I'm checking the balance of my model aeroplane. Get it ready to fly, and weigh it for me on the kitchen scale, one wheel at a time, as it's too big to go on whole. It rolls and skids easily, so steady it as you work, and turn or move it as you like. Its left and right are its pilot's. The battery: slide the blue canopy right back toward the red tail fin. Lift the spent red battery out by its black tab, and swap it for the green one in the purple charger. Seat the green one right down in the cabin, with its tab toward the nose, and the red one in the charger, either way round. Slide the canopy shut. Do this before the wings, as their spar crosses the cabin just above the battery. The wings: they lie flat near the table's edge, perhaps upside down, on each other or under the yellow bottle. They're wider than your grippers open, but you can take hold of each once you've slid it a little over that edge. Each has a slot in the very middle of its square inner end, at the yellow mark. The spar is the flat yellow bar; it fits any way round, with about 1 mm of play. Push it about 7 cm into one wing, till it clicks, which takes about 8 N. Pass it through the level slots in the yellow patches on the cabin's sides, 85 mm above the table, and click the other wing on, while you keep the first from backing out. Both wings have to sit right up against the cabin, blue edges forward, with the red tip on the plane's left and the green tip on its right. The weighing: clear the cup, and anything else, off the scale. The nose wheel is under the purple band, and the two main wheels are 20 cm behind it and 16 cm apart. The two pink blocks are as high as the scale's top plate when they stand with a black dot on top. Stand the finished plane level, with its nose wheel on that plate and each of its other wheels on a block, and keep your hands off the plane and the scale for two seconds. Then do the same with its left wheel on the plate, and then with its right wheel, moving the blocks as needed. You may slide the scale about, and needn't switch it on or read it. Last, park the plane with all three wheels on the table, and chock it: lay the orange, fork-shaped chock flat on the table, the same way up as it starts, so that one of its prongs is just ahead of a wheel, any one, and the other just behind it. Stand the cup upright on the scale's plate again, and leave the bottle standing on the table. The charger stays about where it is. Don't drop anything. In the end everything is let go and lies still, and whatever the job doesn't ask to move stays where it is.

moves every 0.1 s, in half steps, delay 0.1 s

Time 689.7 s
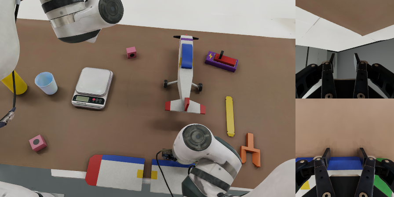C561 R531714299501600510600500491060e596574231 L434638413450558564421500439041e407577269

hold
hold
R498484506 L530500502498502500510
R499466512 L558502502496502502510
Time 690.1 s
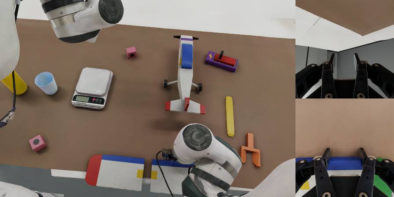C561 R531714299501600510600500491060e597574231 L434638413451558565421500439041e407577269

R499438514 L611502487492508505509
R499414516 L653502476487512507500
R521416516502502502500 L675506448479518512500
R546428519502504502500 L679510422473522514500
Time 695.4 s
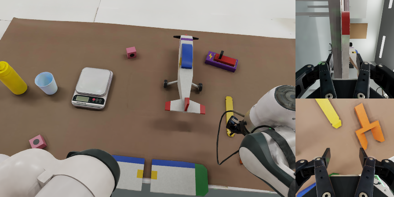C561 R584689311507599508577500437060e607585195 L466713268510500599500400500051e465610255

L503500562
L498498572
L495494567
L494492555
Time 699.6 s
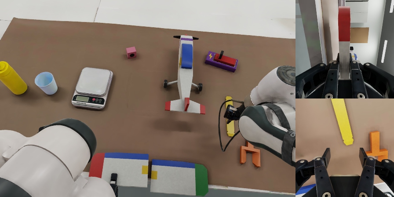C561 R588696331498600503595503468060e605576224 L476700284500502600500400502017e453597265

R522550601494460494500 L670398575504458502490
R514536577498472496500 L676424577502454502490
R508520548502482496500 L660450566504460504490
R504508526502488498500 L642472551504466506490
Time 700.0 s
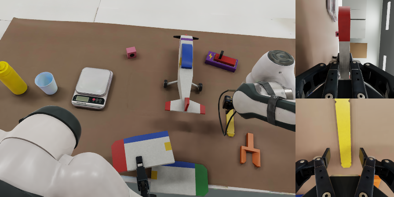C561 R590703344499600499598501482060e602574243 L499688297476503597497400503017e452597268

R503502512504490498500 L612486527507478508490
R502500506504492500500 L591486509507488508490
R504502504504492500500 L564478491507498508490
R504502504504492500500 L545466484507504508490
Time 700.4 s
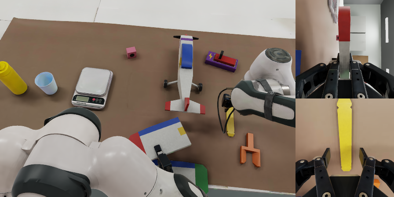C561 R590703345499600499599501484060e602574246 L511692303463504593497400503017e460606272

R504502502502494498500 L533456481507508508490
R504502500 L529450484508510505490
R504502498 L527450486508510505490
R504502498 L525452488508510505490
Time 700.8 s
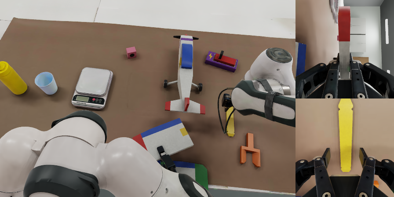C561 R590703346499600500599501486060e602574246 L513692303463503593498400502017e462609272

R506502498 L519458488506508506490
R504502498 L512468493504506504490
R504502498 L504478500
L498488504
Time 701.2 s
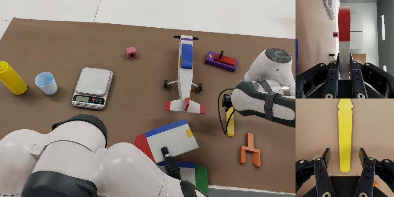C561 R591703346500600500599500487060e602574246 L516687300466500594500400500017e462608270

L496496506
L494504504
L494508502
L496508500
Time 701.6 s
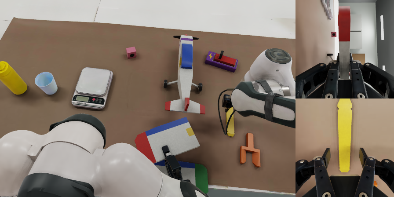C561 R591703346500600500599500487060e602574246 L516686301466499594500400499017e461607269

L496508500
L498506500
L498504500
L500502502
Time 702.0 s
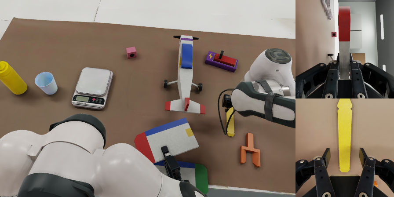C561 R591703346500600500599500487060e602574246 L515686301466499594501400499017e461607270

hold
hold
hold
hold
hold
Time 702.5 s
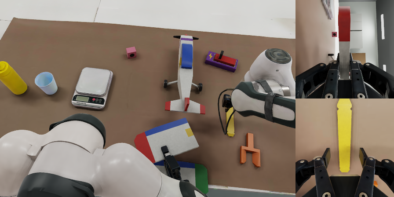C561 R591703346500600500599500486060e602574246 L515687301466499594501400500017e461607270

hold
hold
hold
hold
R500520500
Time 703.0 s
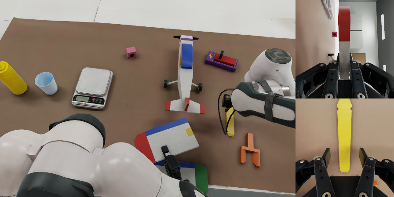C561 R591703346500600500599500486060e602574246 L515686301466500594500400500017e461607270

R500540500
R500554498
R500564500
R500560502
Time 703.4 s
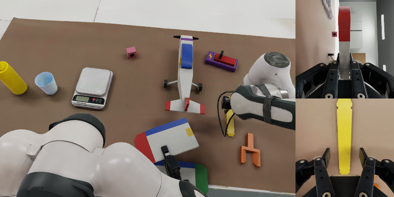C561 R591708345500600501599500486060e601574248 L515686301467500594500400500017e461607270

R498554504
R498538506
R496524506
R496514504
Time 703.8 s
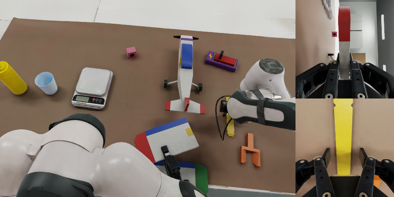C561 R591714345501600500599499487060e600575252 L515686301467500594500400500017e461607270

R496508504
R496506504
R496506504
R496506506500500502460
R496504506500500502460
